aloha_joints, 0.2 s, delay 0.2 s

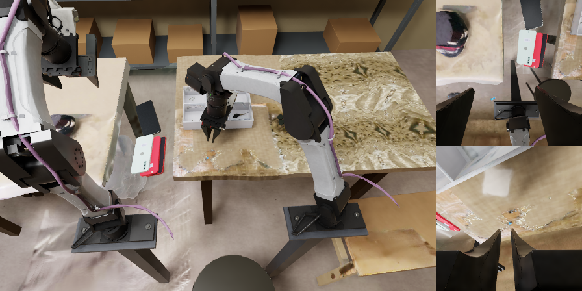R joints 46 124 103 -67 1 71, 267 21 59, 3 2 -100, -42 -91 -3, 14. L joints 11 86 111 -87 4 9, 278 348 304, 47 2 -88, 2 -100 -1, 87. Camera -240 40 777, 55 -4 -83, -6 -100 1
[0.196, 1.501, 1.929, -1.514, 0.075, 0.160, 1.00, 0.797, 2.162, 1.805, -1.172, 0.012, 1.238, 0.17]

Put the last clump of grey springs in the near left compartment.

[0.196, 1.501, 1.929, -1.514, 0.075, 0.160, 1.00, 0.797, 2.195, 1.751, -1.138, -0.004, 1.268, 0.17]
